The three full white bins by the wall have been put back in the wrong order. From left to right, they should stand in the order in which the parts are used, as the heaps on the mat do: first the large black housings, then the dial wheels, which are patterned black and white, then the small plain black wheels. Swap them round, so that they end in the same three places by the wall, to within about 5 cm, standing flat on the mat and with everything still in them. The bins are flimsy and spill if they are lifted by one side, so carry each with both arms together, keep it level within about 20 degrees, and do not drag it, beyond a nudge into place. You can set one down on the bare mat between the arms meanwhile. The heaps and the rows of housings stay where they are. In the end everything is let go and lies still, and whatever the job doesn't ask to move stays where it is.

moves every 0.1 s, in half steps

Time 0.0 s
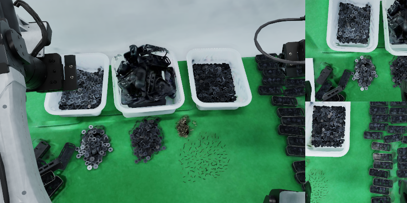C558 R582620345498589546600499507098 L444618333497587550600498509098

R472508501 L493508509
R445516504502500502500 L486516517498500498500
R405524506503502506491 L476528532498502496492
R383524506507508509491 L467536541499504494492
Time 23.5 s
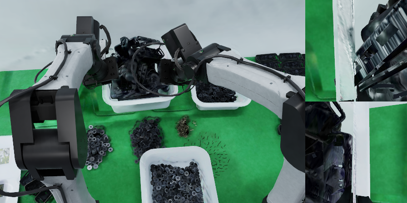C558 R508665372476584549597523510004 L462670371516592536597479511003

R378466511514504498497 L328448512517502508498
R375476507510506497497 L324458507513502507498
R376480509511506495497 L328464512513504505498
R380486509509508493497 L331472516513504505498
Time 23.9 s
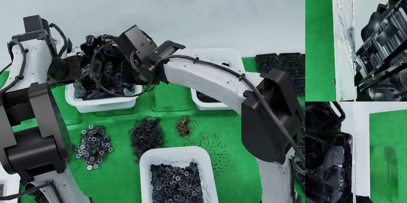C558 R482663371474583549596524511004 L436668370514592537597480512003

R386502510509508493497 L337488517513504505498
R388514512511508493497 L339498519515504506498
R420542514511508495496 L371526522513504505498
R450564517511508495496 L401548526513504505499
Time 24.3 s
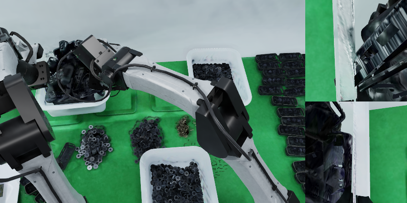C558 R461671371474582550596525510004 L415675370514592537598480511003

R488566519509508491496 L439550528514504503498
R508556521509506489496 L459544524514502503498
R516538516509504489496 L468526515512500501498
R521532512507502491496 L471516511512498503498
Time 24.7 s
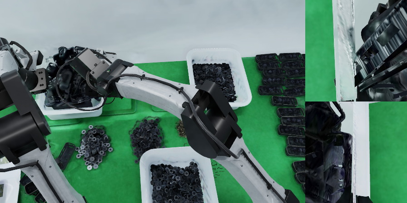C558 R458679373475581553597524509004 L412683373515591539598480508003

R523536509503504490496 L475522509508500503498
R525542507501504490496 L477528506
R526540505499504490496 L477526504
R528540503499504490496 L477526504
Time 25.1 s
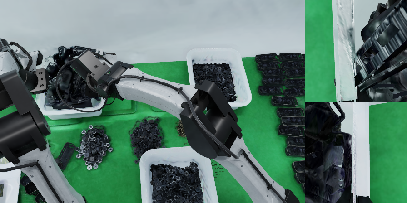C558 R458680373474580555596524509004 L411684373515590541598480508003

R526540503499504490496 L477526504
R526540503497504490496 L477526504
R526538503497504490496 L477526504
R526538503497504490496 L477526504
R526538503497504490496 L477526504
R526538503497504490496 L477526504
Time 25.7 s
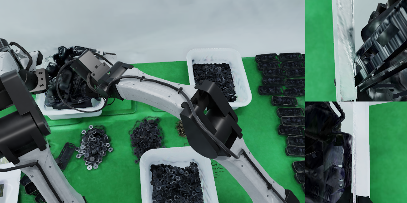C558 R458680373474580555596525510004 L411684373515590541598480508003

R516520502497504490534 L486514500504498502535
R506502501497504490534 L494500499504498502535
R504500502499504492521 L498498496500500502521
R498506502 L512490505
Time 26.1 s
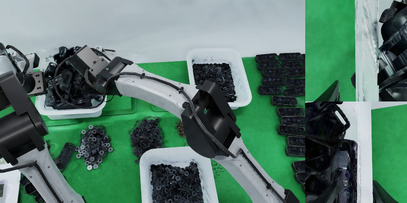C558 R458676374475580554597524509037 L408685372514590542598480510036

R512500479501502492500 L509460493
R522480460499502492500 L506434481
R539440434499504492500 L500386466506502505500
R546392408502504496500 L490336461513502509500
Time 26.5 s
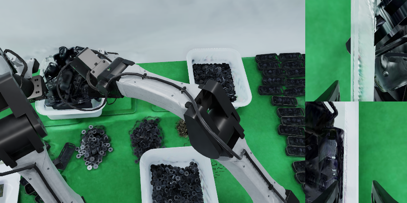C558 R462676369479583551598519508037 L410683364519592533596476512036

R558366388506504503500 L512318449521504512500
R576372377506504503500 L534328441525506515500
R604418374500506498500 L581372422519508510500
R620460376496506496500 L613420405510508503500
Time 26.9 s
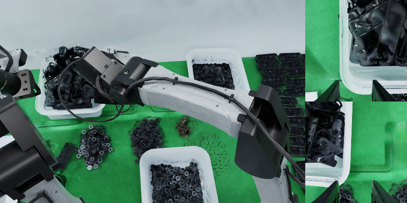C558 R474655350476582552597522510037 L415660351513591540597481511036

R630494379495506493500 L633458400506506501500
R629504383495506493500 L641472403506506501500
R627504387496506496500 L647476407506504501505
R627506389496506496500 L641478406504500500505
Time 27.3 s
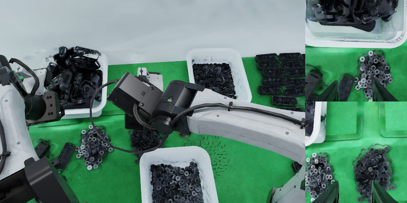C558 R494653331477584549597520510037 L437657332515591539598480507039

R629508389496506496506 L639484402
R628510391496506496506 L635488400
R628512393496506496500 L631490399502494498500
R628514395496508496500 L628492399500490498500
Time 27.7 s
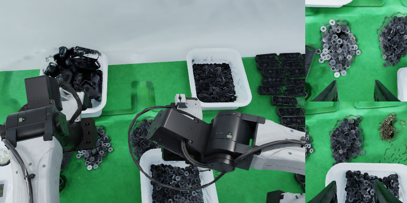C558 R514652311478587545598519511042 L462656315517591538598481501040

R626520399496510496500 L624500399500486498505
R623524403496510498500 L617504400498480498505
R610532415498512498500 L598514410500470498500
R598540428500514500500 L582522428502460496500
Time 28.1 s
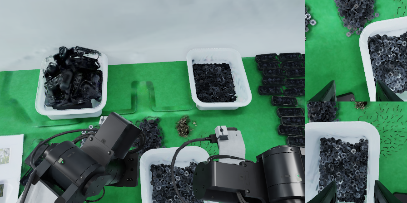C558 R533654293479589540598517514042 L485657296521592533598482488045

R565550457502518500500 L551530459507454495500
R540554480504520500500 L528534485509454495500
R524540501506518501500 L510520505509462493500
R517528508508512497500 L505504509509474493500
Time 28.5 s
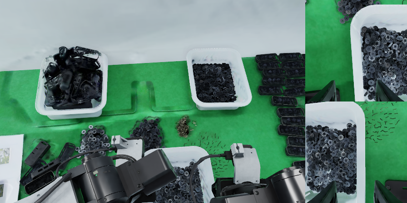C558 R538659287479590539598519509042 L490663291514593535599484502045

R513516509508508499500 L503494508509484493500
R511514509508504497500 L504494504509492495500
R511514509508504497500 L504494502507496495500
R513514511509502495500 L504494502507498495500
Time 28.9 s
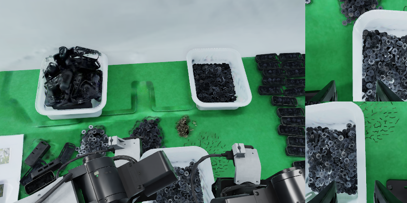C558 R538659287479590539598520506042 L490663292513592537598483508045

R513516511509502495500 L504494502506500497500
R513516509509502495500 L504494502506500497500
R513516509509502495500 L504494502506500497500
R513516509509502495500 L504496502506500497500
R513516511509502495500 L504496502506500497500
R513516511509502495500 L504496502504500496500
R509510509508502497500 L506494503505500494500
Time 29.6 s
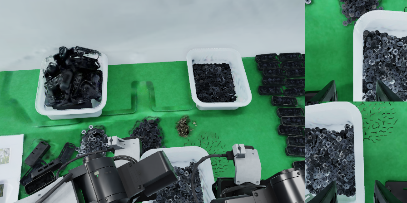C558 R539660288479589540598520506042 L490663292513592537598483508045

R507508507506502497500 L506494501505500494500
R507508507506502497500 L506494501504502496500
R507508507506500497500 L506494501504502496500
R507508507506500497500 L506494501505502494500
R507508507506500497500 L506494501505502494500
R508508505504500496500 L506494501504502496500
R508508505504500496500 L506494501505502494500
R508508505504500496500 L506494501505500494500
R508508505504500496500 L506494501504502496500
R508508505504500496500 L506494501504502496500
